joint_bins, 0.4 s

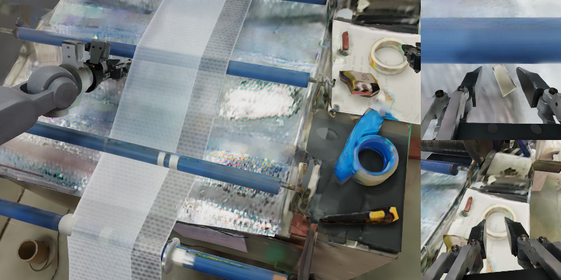R joints 43 34 -94 62 98 -20 -15, 768 -408 135, 75 24 -61, 31 -95 0, 28. L joints -29 -45 85 -74 -108 14 -19, 746 296 14, 74 -8 -67, -11 -99 0, 48. Camera 196 -168 822, 39 20 -90, 19 -97 -13

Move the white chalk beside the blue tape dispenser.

128 128 128 128 128 128 128 82 130 125 128 131 127 127 127 14
